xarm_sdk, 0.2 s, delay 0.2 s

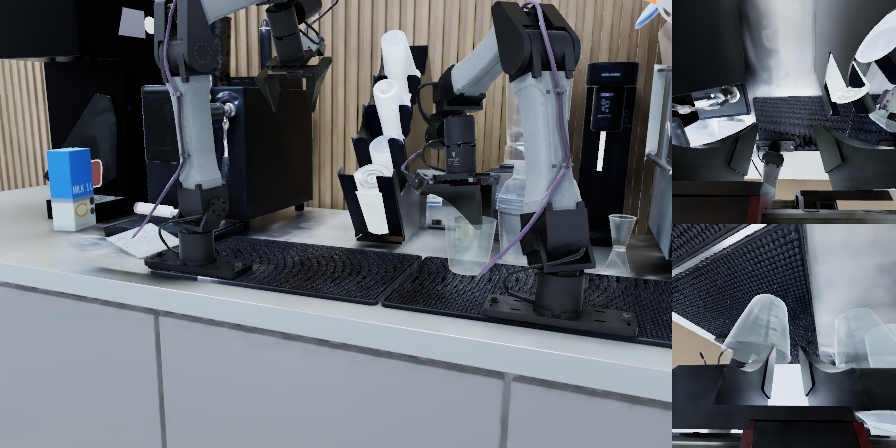R 225 -159 95, -12 -10 -99, 95 -31 -8, 36. L 275 252 305, 48 1 -88, -1 -100 -2, 87. Camera -831 -329 306, 90 39 -21, 40 -92 0
right.set_servo_cartesian([224.8, -158.7, 94.8, -175.2, 7.6, 72.6])
right.set_gripper_position(348)
left.set_servo_cartesian([275.5, 251.7, 304.6, -179.0, -28.6, -1.0])
left.set_gripper_position(850)

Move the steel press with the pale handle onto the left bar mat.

right.set_servo_cartesian([217.5, -164.6, 107.8, -173.8, 9.9, 72.7])
right.set_gripper_position(355)
left.set_servo_cartesian([277.3, 253.1, 304.8, -181.8, -31.2, 1.1])
left.set_gripper_position(460)
